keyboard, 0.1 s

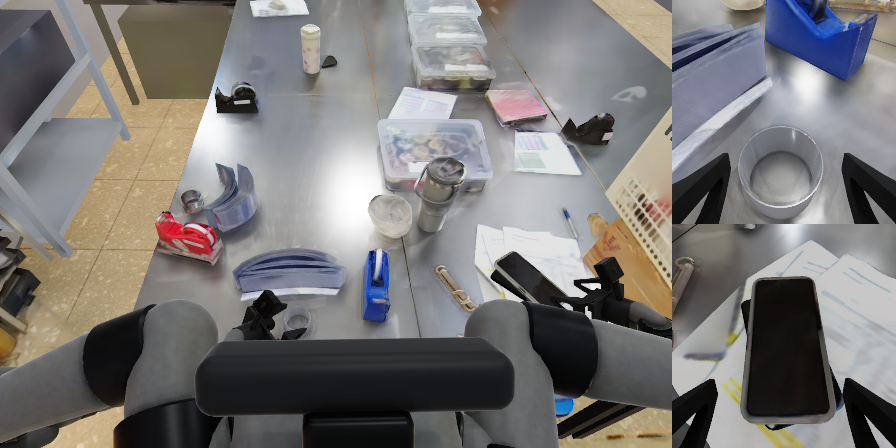R 533 761 459, -45 54 71, 85 2 52, 80. L -81 792 402, 71 41 57, 63 0 -78, 70. Camera 851, 2 76 65, 100 -2 0

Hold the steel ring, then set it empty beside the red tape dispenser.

R> a6 r1 q1 x10 L> d1 f4
